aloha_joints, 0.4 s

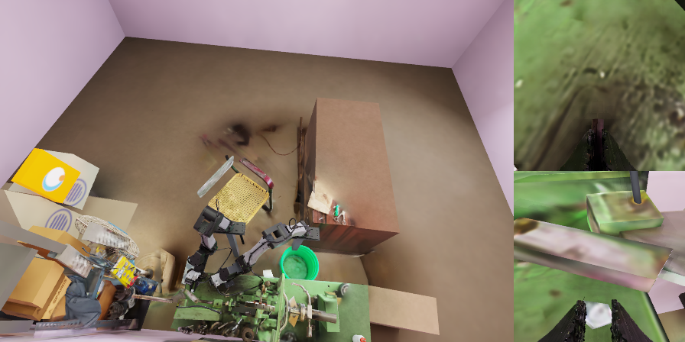R joints -25 102 20 59 -12 -5, 363 -368 52, 90 -21 -39, -22 -98 2, 19. L joints -54 131 83 4 3 3, 327 -246 16, 36 -63 -69, -86 -51 1, 7. Camera 468 -17 1470, -52 -4 -85, -7 100 0
[-0.949, 2.279, 1.452, 0.071, 0.055, 0.051, 0.08, -0.442, 1.778, 0.343, 1.034, -0.212, -0.093, 0.20]

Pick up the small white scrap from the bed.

[-0.961, 2.302, 1.452, 0.137, 0.025, 0.026, 0.25, -0.440, 1.782, 0.345, 1.025, -0.210, -0.090, 0.18]
